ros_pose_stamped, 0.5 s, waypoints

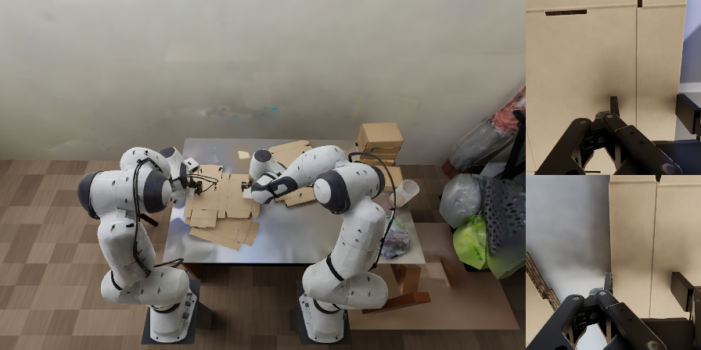R 480 -16 29, 1 11 -99, 3 99 11, 61. L 484 290 28, -1 -10 -99, 3 99 -10, 60. Camera -142 -31 1247, 52 -2 -86, 0 -100 2
right_pose: {position: {x: 0.4803, y: -0.0159, z: 0.0290}, orientation: {x: 0.015, y: 0.998, z: 0.055, w: 0.002}}
right_gripper: {position: 0.0608}
left_pose: {position: {x: 0.4843, y: 0.2904, z: 0.0282}, orientation: {x: -0.017, y: -0.999, z: 0.051, w: 0.005}}
left_gripper: {position: 0.0598}

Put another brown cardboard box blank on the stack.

right_pose: {position: {x: 0.5444, y: 0.0100, z: 0.0296}, orientation: {x: -0.205, y: 0.977, z: 0.057, w: -0.013}}
right_gripper: {position: 0.0599}
left_pose: {position: {x: 0.4223, y: 0.2794, z: 0.0314}, orientation: {x: 0.203, y: -0.978, z: 0.052, w: -0.009}}
left_gripper: {position: 0.0599}
